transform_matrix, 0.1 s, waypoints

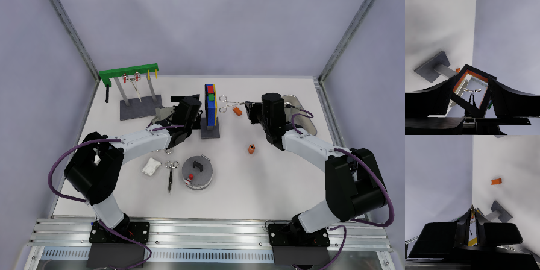R 448 -154 168, 88 6 -47, -47 -3 -88, 9. L 438 51 164, 88 0 -48, 48 3 88, 82. Camera -110 12 854, 52 2 -85, 2 -100 -1
right matrix: 0.064 -0.467 0.882 0.448 -0.998 -0.032 0.056 -0.154 0.002 -0.884 -0.468 0.168; gripper: 0.009
left matrix: -0.015 0.476 0.879 0.438 1.000 0.028 0.001 0.051 -0.024 0.879 -0.476 0.164; gripper: 0.082

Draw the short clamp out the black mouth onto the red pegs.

right matrix: 0.070 -0.487 0.871 0.444 -0.997 -0.041 0.057 -0.116 0.008 -0.872 -0.489 0.164; gripper: 0.000
left matrix: -0.011 0.472 0.882 0.439 1.000 0.025 -0.001 0.051 -0.022 0.881 -0.472 0.165; gripper: 0.081
